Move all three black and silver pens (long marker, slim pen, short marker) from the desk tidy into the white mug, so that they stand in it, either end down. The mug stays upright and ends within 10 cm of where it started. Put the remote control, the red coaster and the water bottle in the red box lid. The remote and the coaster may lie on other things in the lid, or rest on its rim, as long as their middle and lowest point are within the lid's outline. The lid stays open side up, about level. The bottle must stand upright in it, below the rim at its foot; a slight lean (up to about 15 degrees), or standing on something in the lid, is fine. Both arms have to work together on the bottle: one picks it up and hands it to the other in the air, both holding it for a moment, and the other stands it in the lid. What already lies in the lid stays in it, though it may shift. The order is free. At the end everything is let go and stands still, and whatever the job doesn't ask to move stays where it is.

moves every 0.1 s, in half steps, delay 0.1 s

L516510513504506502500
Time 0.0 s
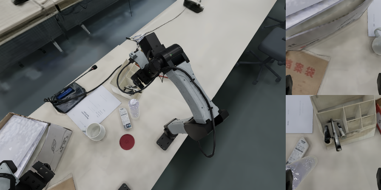C564 R499635333465589528564500577098 L410636232464589528563502578098

L533518527510514502500
L552524540517520504500
L567518549521526506500
L572518552524526504500
L572522555525528502500
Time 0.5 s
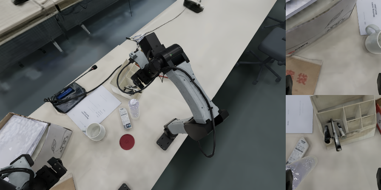C564 R499635333465589528564500577098 L418643239465585538573499569098

L572526555524526501500
L574526555523528499500
L573524554523526499500
L573526554524526501500
L573526551523526499500
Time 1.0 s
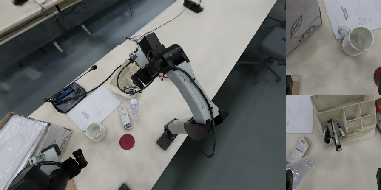C564 R499635333465589528564500577098 L431650251471577556585494552098

L574528548522526498500
L572528549522526498500
L571528548522526498500
L572528546520526499500
L571528545520526499500
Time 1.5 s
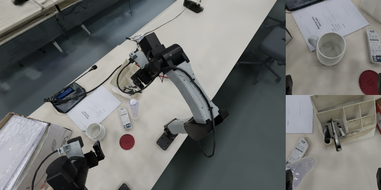C564 R499635333465589528564500577098 L445657263482567572594490533098

L568530545518524500500
L566530544518524500500
L564532543517524502500
L563532541516524500500
L563536541514524501500
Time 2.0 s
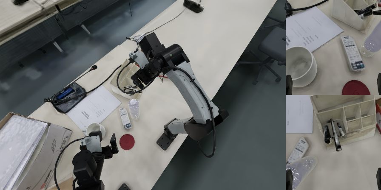C564 R499635333465589528564500577098 L460663274496555584599489511098

L563540544514524501500
L563540541513524503500
L563542541513524503500
L561542543514526504500
L561544543512526505500
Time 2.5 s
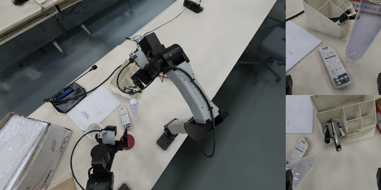C564 R499635333466589528564500577098 L471669284509544590599490495098

L560552541511528507500
L556550536511530507500
L542542522507524505500
L533538517507522505500
L528528518508522504500
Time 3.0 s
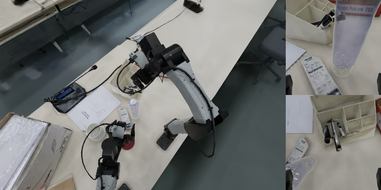C564 R499635333466589528564500577098 L480678293521534592598495480098

L527534517507522505500
L523530512504520505500
L520522509504516505500
L518516509505514503500
L516512510507512502500
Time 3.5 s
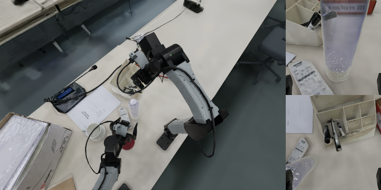C564 R499635333466589528564500577098 L484684297528531591596498471098

L515514508504512502500
L514512507504512502500
L513508510504512502500
L509502508504510502500
L506496508504508502500
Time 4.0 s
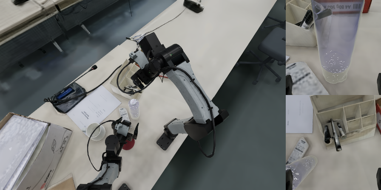C564 R499635333466589528564500577098 L486688297532531589594498467098

L505488509507506502500
L502488509506504501500
L502488509504504502500
L502488509
L502488509
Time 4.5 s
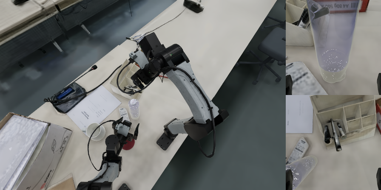C564 R499635333466589528564500577098 L486688297533531589594499465098

L499488508
L498492507
L498494504
L497498503
L498498501
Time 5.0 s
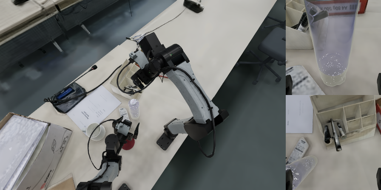C564 R499635333466589528564500577098 L486686298534530589593500464098

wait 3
R506484495508502506500 L512510527503498497494
R512468490513506513500 L524522550506496495494
R517458486518506516500 L529534559504494492500
R531444474524514522500 L530540555501494492500
R544442469525520524500 L526534556502494493500
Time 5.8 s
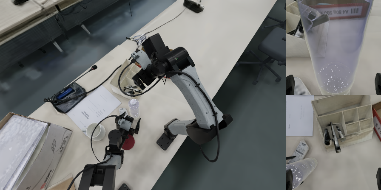C564 R501630330460584536565499576098 L490690307535524590593500464093

R538456474518518519500 L518524540501494494500
R545466470514522517500 L512516521499494496495
R554478468512526514500 L508508509499494496495
R563480463512532514500 L508506509
R565498459504532507490 L508510506
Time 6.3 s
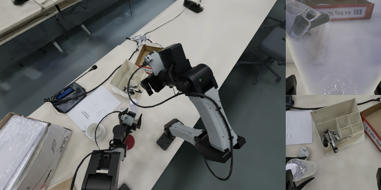C564 R509623323456575549572498569098 L491692313534523591594499465089

R565524459492532499490 L508508501
R543530477489524496495 L507508499499498498460
R523518494493516498500 L507506499500498497460
R513506500498512501500 L510476502500498500460
R510502499498508501500 L508448504498498501460
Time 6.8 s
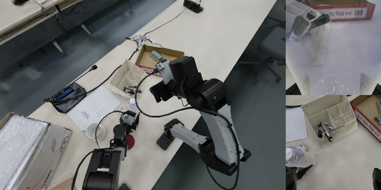C564 R517626317462576552581500559089 L491692314533523592594499466058

R510502499500506500500 L507442502501498502460
R507500499 L524430519508494501460
R506500498 L540422539513486500490
R506500498 L553414555514480498490
R504500499 L551404561516476497490
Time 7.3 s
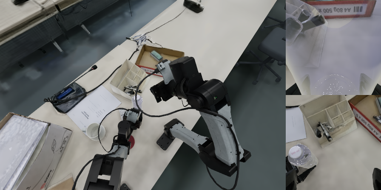C564 R518626317463576553582500557089 L499689317531529591595499468058

L543410561514472498490
L520424543514476498490
L514434538513476497490
L513450534509478498490
L517452536507480496490
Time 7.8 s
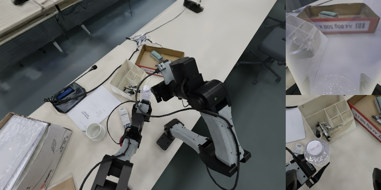C564 R518626317463576554582500557089 L507680326520526595598501479058

L518460532507484496490
L512472524506486498490
L508478519503488497490
L508478516503490497490
L510474518506490498490
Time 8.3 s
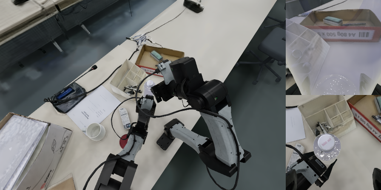C564 R518626317463576554582500557089 L510676330514525596599501486058

L511472517506492498490
L510476515504492499490
L509478514504492499490
L505478512506494498490
L502480509505496496490
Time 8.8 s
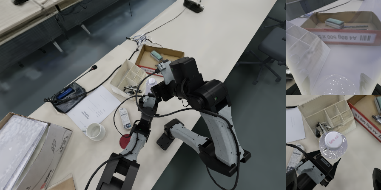C564 R518626317463576554582500557089 L512675332510524596599502489058

L501482507
L502482506
L502482506
L501482504
L501486504
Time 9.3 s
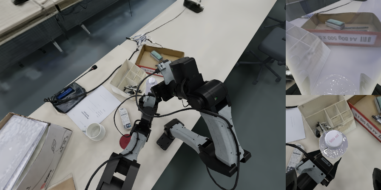C564 R518626317463576554582500557089 L512674333510524597599501490058

L501490502
L501492502
L503494500
L500496500
L500496500
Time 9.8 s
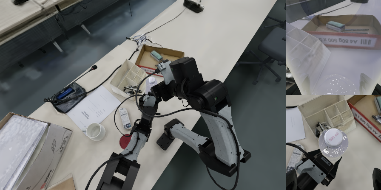C564 R518626317463576554582500557089 L512673333509523597600500490058

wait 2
R487522516
R477544532501500502500
R469556544
R471554540501500502495
R476546533501500502495
R479538528
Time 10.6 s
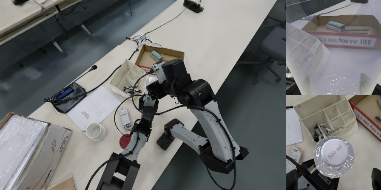C564 R513637324463576554582500557084 L512673333509523597600500490058

R484530524
R485522520500500500500
R487516519
R487512516
R487514516
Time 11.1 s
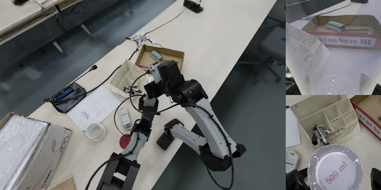C564 R511642328463576554582500557084 L512673333509523597600500490058

R487514516
R488512517
R490508513
R492504509
R494502508500500500460
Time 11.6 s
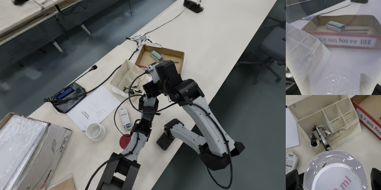C564 R510644329463576553582500557084 L512673333509523597600500490058

R494500508500500500460
R494500508500500500460
R494500508501500502460
R494500508500500500460
R495500507500500500460
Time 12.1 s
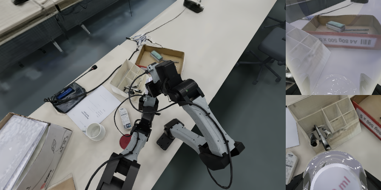C564 R510644329463576553582500557057 L512673333509523597600500490058

R500500503
R506498498 L503496500
R506498498 L504496499
R506498498 L504496499
R505496496 L504496499
R503496497 L504498499
R503496497 L504498499
R506496498 L503498500
R504498499
R503498497
hold
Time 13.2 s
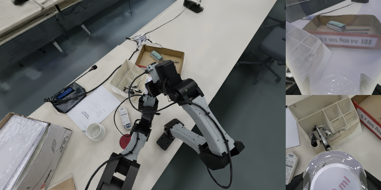C564 R510644329463576553582500557057 L512673333509523597600500491058

hold
hold
hold
L502500499500500500535
L502500499500500500535
L500502500498500501528
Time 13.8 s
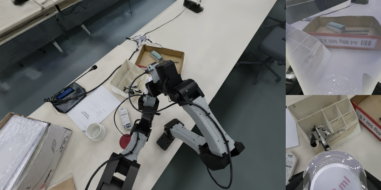C564 R510644329464576554582499557057 L513672333510521597600500490077

R499496498 L493514498494498502500
R499496498 L490514498494498502500
R499496498 L492510499
R499496498 L492508499
R499496498 L490506469
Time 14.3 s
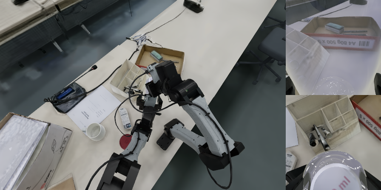C564 R510644329464576554583499556057 L513672333510522597599500490091

R499496498 L489504439
R499496498 L482506416
R502480514 L472506414494494499500
R502462530 L459508417489490499500
R500446541 L450508422487488497500
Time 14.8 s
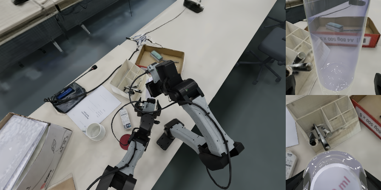C564 R511643331465578553584500555057 L510669320510523597600500490091

R495452559505498503490 L441504426486484499500
R492464572505498503490 L434506430483482498500
R490474581507498502490 L428506435483480496500
R486478587510498502490 L425504438483480496500
R486482587510498502490 L418506438483478496500
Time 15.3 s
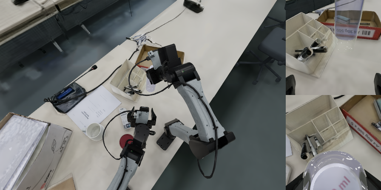C564 R511640346467578553585501552057 L500664306503531595600497497091

R489478587511500504490 L419506440483478496500
R489478590511500504490 L419506440483478496500
R489480590509500505490 L420508442483478496500
R490482589508500504490 L422510440483478496500
R489482590510502502490 L423510442482480497500
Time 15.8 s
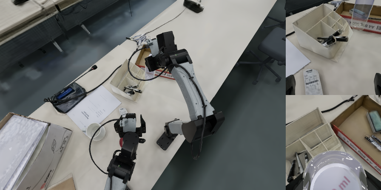C564 R509640364467576556587500550057 L485659293494539592599495509091

R490480591511502504490 L424512441482480497500
R490480591511502504490 L430508444483480496500
R491480593510502502490 L434502446484482493500
R490482594510502502490 L435498450484484493500
R490482594511502504490 L438484453488486492500
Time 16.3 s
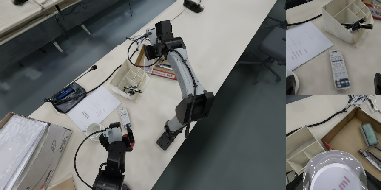C564 R508640380469575558588500548057 L471659281483550585597496522091

R491482593511502504490 L442474455491486492500
R491480593510502502490 L443474454491488492500
R490480594510502502490 L443476456489488493500
R492492590508502501490 L443480456488490495500
R495508585504504502490 L446480457486492496500
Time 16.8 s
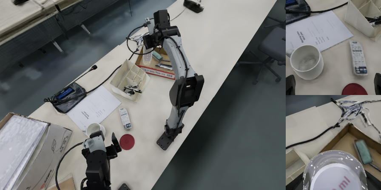C564 R507640401469573562589499545057 L456654267473559576593494537091

R495518582 L447480455486492496500
R498540557496502498490 L447478458489494496500
R498560533492502496490 L446480457487494497500
R498568517489500496490 L447482455486496496500
R498576510493500498490 L449480457486498496500
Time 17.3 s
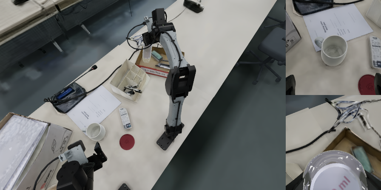C564 R506649411471575559590500544057 L442649254466567566587495549091

R498590507 L447480458486498496500
R500598500493500498490 L447482461486500496500
R502560496 L445488462485500494500
R502522499 L442488462485500494500
R502512496 L442486462486500496500
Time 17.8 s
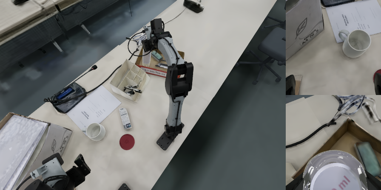C564 R506662413471577557590501544057 L430644242461574556580497560091

R502512496 L444486464487502497500
R502512496 L450488468489504496500
R502512496 L457492476492504496500
R502512496 L465494483492504496500
R502512499 L470500486493504495500
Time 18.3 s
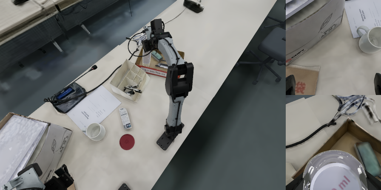C564 R506662412471576558590501544057 L421641234460578548577500564091

R502510499 L474500488495504497500
R502510499 L477500491497502497500
R502510499 L479504494496502495500
R502510499 L479504494496502495500
R502510499 L479506494498500494500
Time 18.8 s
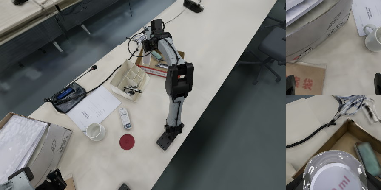C564 R506662412471576558590501544057 L417639231460580545576502564091

R502510499 L480506491498500494500
R502510499 L482506494498500494500
R502510499 L486508499498502494500
R502510499 L490508503501504494500
R502510499 L491510502501502494500
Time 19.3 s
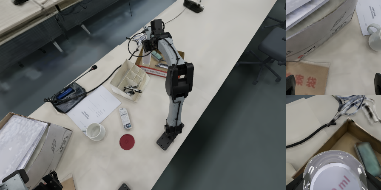C564 R506662412471576558590501544057 L415638229460581543576503565091

R502510499 L491510502501502494500
R502510499 L493510504501502494500
R502510499 L493508504
R502510499 L497504503
R502510499
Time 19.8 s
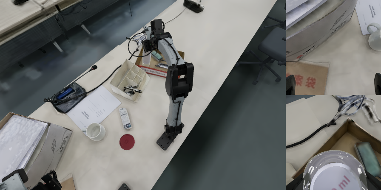C564 R506662412471576558590501544057 L414640229462581544576501565091

R502510499
R502510499
R502510499499500498528
R502510499499500498528
R502508499499502498522
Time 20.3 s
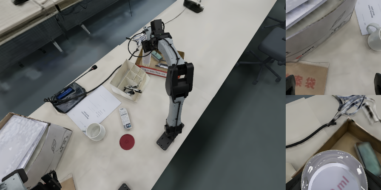C564 R506663412471577557590501544072 L414639229462581544576501564091

R499490506
R499488506
R498488507
R510462484
R519434461
R520418437503500500500
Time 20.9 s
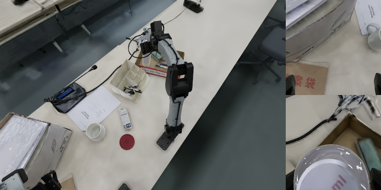C564 R507665409473580554590502544083 L414639229462581544576501564091

R520398424507500502500
R504424414506500501500
R490466410499500498500
R481502409492502496500
R469516409489502496500
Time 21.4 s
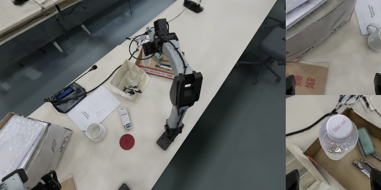C564 R509655394474580554590500544083 L414639229462581544576501564091

R469516409490504498500
R471512412490506498500
R473510411493508498500
R471514412493508498500
R474516412493508498500
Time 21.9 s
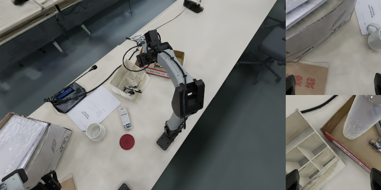C564 R502661377476585548590500544083 L414639229462581544576501564091

R476516415492510499500
R478518414490510498500
R476518415490510498500
R476518415492510496500
R476518415493510498500
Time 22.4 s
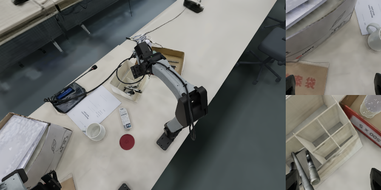C564 R495666361480589541590500543083 L414639229462581544576501564091

R479518416493510498500
R479520416492512499496
R481520417492512499500
R481522417493512498500
R482522419493512498500
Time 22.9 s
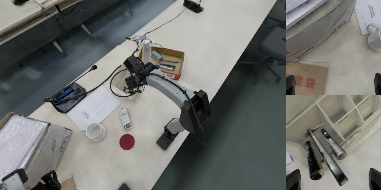C564 R489672346483592536591500542080 L414639229462581544576501564091

R482522419492512496500
R483522420492514496500
R480522420492514499500
R483524420492514499500
R483528420492514496500
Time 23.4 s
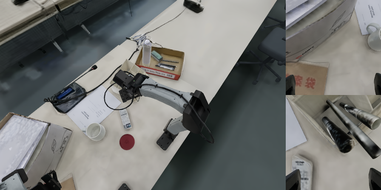C564 R482677327486595529591500541080 L414639229462581544576501564091

R483530420492514496500
R482532422491514495500
R484536422489514493500
R487538428489512493500
R489536436492512494500
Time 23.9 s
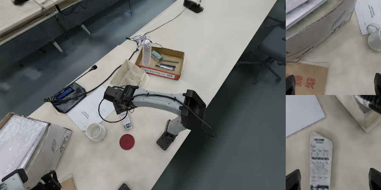C564 R475683311489597523592501539080 L414639229462581544576501564091

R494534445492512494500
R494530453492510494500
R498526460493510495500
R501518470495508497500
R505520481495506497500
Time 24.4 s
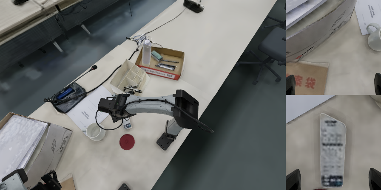C564 R473687304492598520593500536080 L414639229462581544576501564091

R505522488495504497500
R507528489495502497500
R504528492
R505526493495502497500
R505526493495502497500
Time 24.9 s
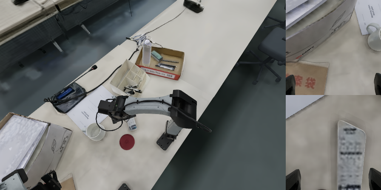C564 R473690303493598519594500535080 L414639229462581544576501564091

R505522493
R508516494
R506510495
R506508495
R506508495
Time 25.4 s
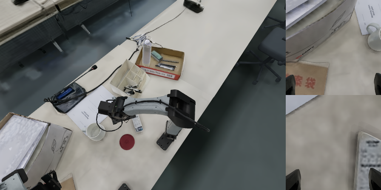C564 R473693302494598518594500535080 L414639229462581544576501564091

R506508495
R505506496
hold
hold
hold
